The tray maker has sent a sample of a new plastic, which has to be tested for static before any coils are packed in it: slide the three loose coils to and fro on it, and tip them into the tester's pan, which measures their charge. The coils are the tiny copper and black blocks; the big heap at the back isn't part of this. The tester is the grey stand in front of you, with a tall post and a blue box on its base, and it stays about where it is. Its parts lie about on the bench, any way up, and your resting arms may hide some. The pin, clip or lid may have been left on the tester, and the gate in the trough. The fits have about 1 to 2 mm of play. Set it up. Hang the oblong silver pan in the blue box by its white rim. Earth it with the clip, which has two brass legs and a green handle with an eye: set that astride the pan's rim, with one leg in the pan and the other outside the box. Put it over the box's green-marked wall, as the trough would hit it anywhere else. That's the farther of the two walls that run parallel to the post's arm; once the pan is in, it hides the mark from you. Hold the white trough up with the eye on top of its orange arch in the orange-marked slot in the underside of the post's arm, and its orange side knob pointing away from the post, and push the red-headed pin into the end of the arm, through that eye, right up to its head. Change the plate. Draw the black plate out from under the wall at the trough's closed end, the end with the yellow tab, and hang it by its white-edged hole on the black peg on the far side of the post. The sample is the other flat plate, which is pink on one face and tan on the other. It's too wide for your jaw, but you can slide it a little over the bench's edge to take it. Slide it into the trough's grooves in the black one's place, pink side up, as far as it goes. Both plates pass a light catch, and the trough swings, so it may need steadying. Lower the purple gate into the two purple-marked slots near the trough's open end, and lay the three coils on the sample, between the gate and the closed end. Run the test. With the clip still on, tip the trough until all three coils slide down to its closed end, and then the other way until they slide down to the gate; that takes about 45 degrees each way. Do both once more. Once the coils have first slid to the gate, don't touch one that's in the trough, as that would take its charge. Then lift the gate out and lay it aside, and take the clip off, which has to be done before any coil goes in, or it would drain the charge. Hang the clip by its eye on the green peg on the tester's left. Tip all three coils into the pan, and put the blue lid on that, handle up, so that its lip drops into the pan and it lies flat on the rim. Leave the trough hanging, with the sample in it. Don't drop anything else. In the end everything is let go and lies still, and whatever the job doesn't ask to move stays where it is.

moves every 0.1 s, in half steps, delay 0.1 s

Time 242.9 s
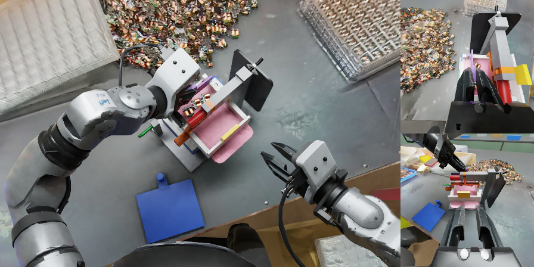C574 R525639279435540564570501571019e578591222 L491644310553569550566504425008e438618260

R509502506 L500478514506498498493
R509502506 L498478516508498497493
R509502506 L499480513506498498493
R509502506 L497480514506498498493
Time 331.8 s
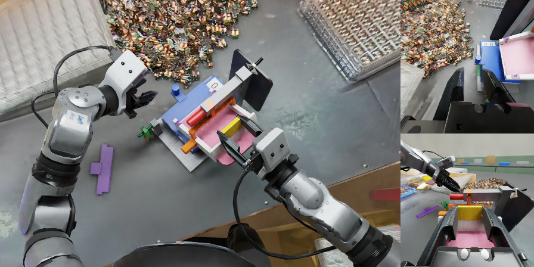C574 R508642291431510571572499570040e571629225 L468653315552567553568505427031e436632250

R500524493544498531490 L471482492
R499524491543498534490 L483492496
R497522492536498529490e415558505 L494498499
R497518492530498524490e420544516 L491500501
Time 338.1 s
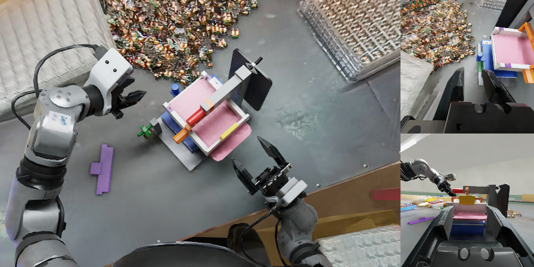C574 R517653283437459566574494567058e549647220 L464650314552567553568504427031e433630249

R489506490497496502500
R489506490497496502500
R489504490497494502500
R489504490497494502500
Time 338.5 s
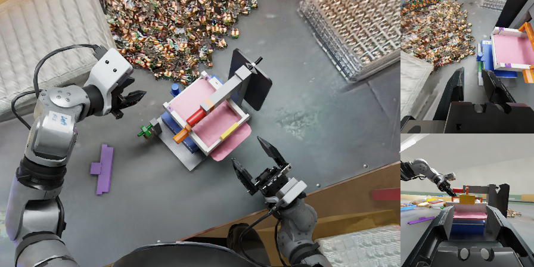C574 R517653283437459566574494567058e549647220 L464650314552567553568504427031e433630249

R489504490497494502500
R487504491497496502500
R486504490497494502500
R486504490497494502500
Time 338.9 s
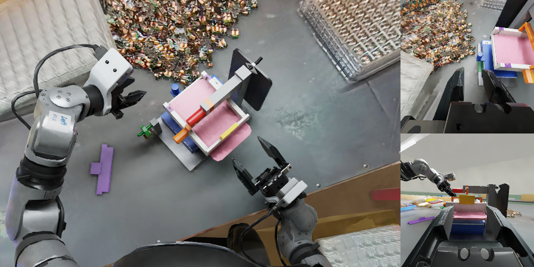C574 R517653283437459566574494567058e549647220 L464650314552567553568504427031e433630249

R486504490497494502500
R486504490497494502500
R486504490497494502500
R486504490498494501500
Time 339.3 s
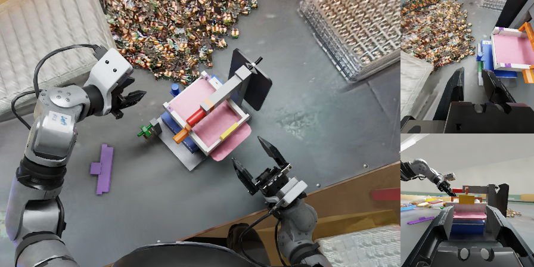C574 R517653283437459566574494567058e549647220 L464650314552567553568504427031e433630249

done
